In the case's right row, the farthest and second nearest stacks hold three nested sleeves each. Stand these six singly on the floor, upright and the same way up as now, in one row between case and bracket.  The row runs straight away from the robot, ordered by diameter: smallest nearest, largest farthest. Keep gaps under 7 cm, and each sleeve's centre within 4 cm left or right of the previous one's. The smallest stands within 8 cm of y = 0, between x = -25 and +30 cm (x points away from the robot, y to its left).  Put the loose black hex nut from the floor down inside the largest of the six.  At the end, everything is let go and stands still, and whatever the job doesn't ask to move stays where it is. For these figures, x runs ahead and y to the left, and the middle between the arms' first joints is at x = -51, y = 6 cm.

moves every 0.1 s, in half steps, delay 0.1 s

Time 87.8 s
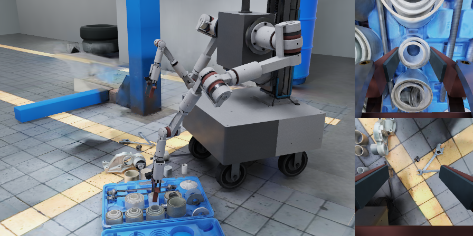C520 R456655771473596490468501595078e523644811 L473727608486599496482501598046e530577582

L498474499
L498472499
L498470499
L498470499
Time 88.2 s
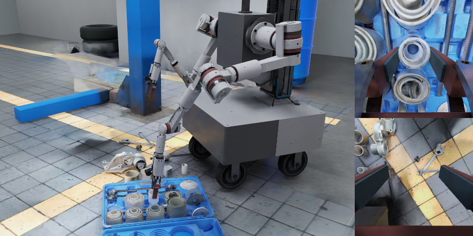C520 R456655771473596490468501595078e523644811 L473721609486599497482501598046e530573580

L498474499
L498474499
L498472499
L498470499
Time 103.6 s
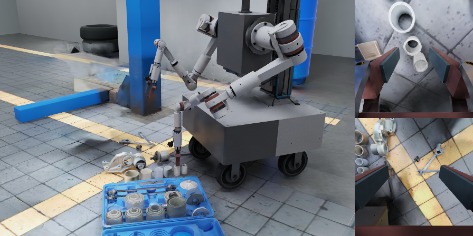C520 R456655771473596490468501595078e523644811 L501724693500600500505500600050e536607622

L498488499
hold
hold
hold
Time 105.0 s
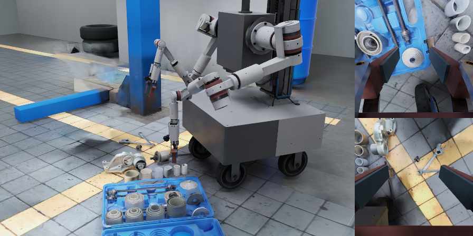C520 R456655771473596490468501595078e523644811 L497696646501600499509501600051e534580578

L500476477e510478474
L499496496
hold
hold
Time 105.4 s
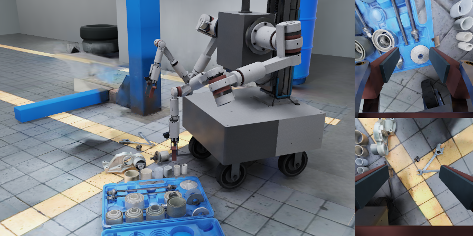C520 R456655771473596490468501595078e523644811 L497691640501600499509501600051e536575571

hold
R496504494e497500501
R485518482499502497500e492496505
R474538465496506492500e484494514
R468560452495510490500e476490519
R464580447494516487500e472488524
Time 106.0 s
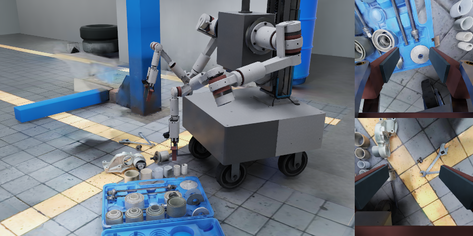C520 R452660765476596488471504596078e520643813 L497691640501600499509501600051e536575571

R467600450496522482500e467484526
R471618462499526480500e464482529
R476632479501532479500e464480534
R482642504504540478500e464478534
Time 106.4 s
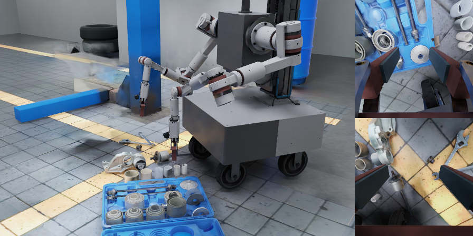C520 R445683755487598488490511599078e514640818 L497691640501600499509501600051e536575571

R483642528507544481500e467478533
R484634550510546484500e471478532
R486618563511544487500e473478528
R486596567510540491500e478480526
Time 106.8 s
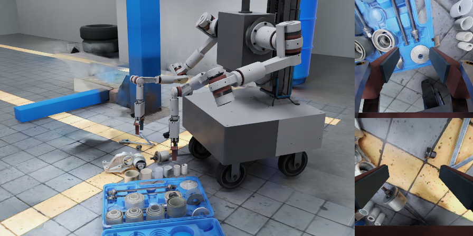C520 R442712760497600495525506597078e508635825 L497691640501600499509501600051e536575571

R487570559508530495500e486486521
R492540540505518498500e491492512
R496514516502506501500e498496506
R499502504
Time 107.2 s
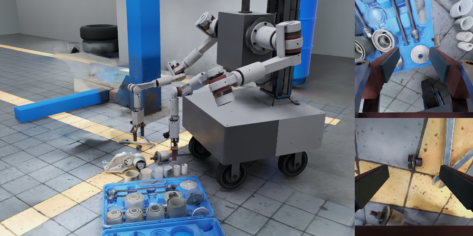C520 R440724770500600500543500591078e505633828 L497691640501600499509501600051e536575571

hold
hold
hold
R500512500500504500474
R499524502500506500474
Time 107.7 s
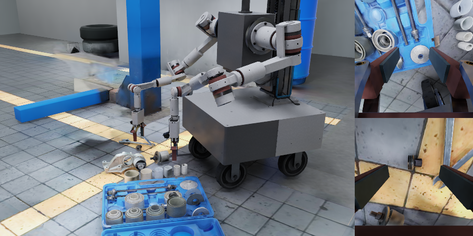C520 R439725771499600500544501590072e505633828 L497691640501600499509501600051e536575571

R501528503501506498481
R501528503501506498500
R499520502
R502518501
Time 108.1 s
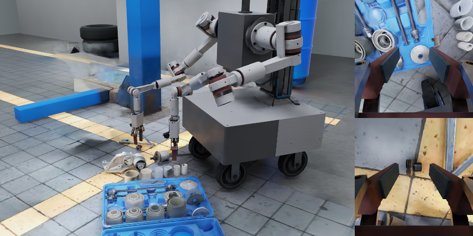C520 R439730772500600500547500588051e505633827 L497691640501600499509501600051e536575571

R503520499
R503520499
R500518500
R500516500
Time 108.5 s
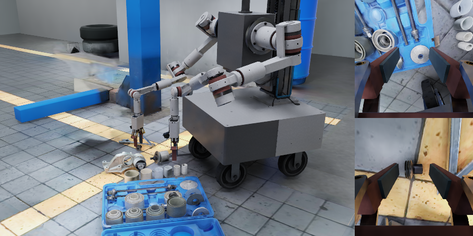C520 R439733772500600500548500588051e505634826 L497691640501600499509501600051e536575571

R500514500
R502512501
R501512498
R500510500
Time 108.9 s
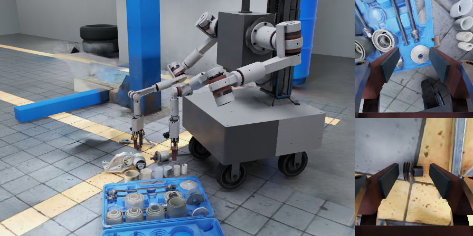C520 R439736772500600500548500588051e506634825 L497691640501600499509501600051e536575571

R503508499
R500506500
R500502500500500500471
R500500500500500500471
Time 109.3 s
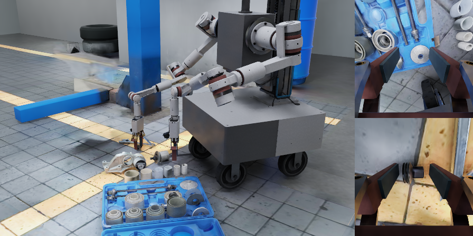C520 R439738772500600500548500588047e506635824 L497691640501600499509501600051e536575571

R501500498500500500479
R501500498500500500491
R500500500500500500490
R500500500500500500490
R500488500
R500476500
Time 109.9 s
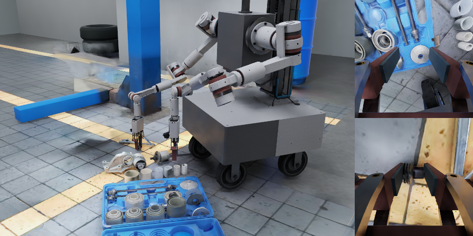C520 R439738772500600500547500588032e506635824 L497691640501600499509501600051e536575571

R498476499
R500488500
hold
hold
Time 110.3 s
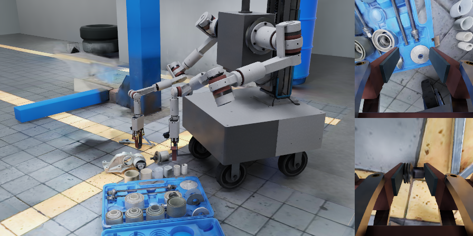C520 R439734771500600500547500588032e505634825 L497691640501600499509501600051e536575571

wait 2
R495490483499492502490e496500494
R490466435498472506490e483498477
R486436380498446510490e466494454
R485406337499426515490e454488434
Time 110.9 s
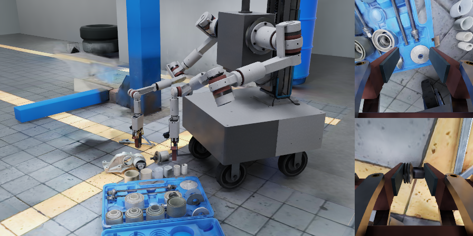C520 R438730763497600500533501594032e503634822 L497691640501600499509501600051e536575571

R490386322501416520490e446482425
R496380328503414522490e447478423
R503388350505422521490e451474429
R507408386506438519490e462476441
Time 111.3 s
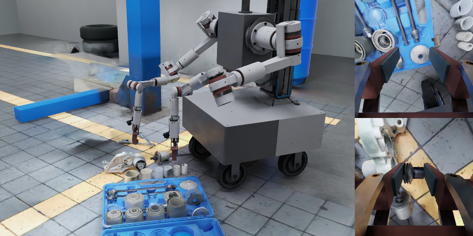C520 R437704725483599496467498594032e493630807 L497691640501600499509501600051e536575571

R506440432503462514490e477484464
R503476474502486505490e490494486
R501496496
hold
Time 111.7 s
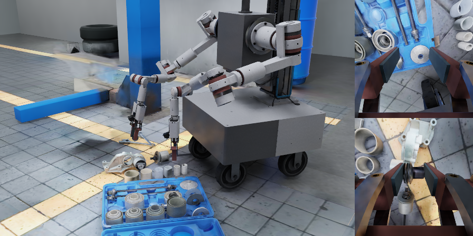C520 R439697716478598495452494587032e489628801 L497691640501600499509501600051e536575571

hold
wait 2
R500506489498496499490e502502494
R499518461496486499490e504502478
R501534428494476498490e505504457
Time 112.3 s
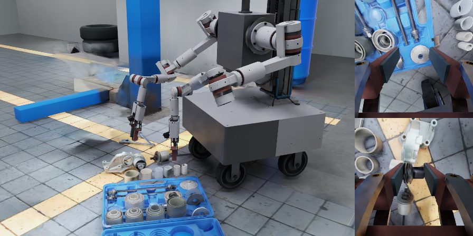C520 R438698715479597493449495586032e489628799 L497691640501600499509501600051e536575571

R503546399490466498490e507504439
R505552385489460500490e511504429
R510554384491460501490e513502422
R513550388490462503490e515500424
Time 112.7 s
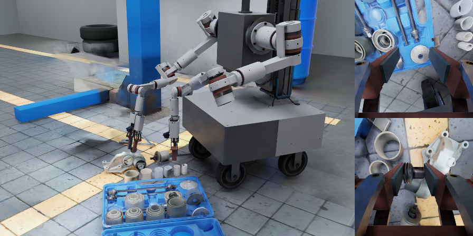C520 R438708694482597482428500569032e491629788 L497691640501600499509501600051e536575571

R514544403492466505490e516498433
R511534428494474504490e514498450
R507520458497486503490e509498469
R504508484e504500489
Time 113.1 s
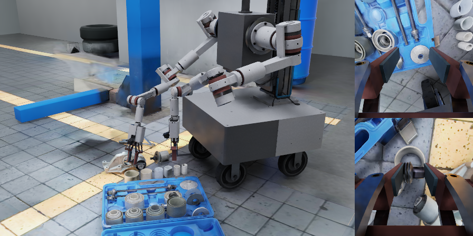C520 R440716676484595473414500552032e493628775 L497691640501600499509501600051e536575571

hold
hold
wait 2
R499510496
R498522489
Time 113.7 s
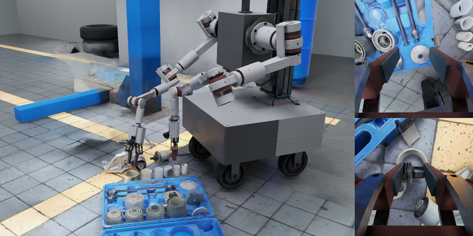C520 R440718675483595472414500551032e494628773 L497691640501600499509501600051e536575571

R498526487
R498524487
R500524487
R501518492
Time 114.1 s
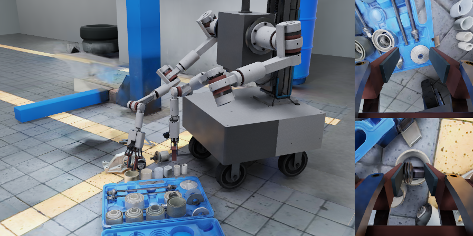C520 R440722672483595472414500551032e495628770 L497691640501600499509501600051e536575571

R499518496
R499524497
R499528497
R499528496
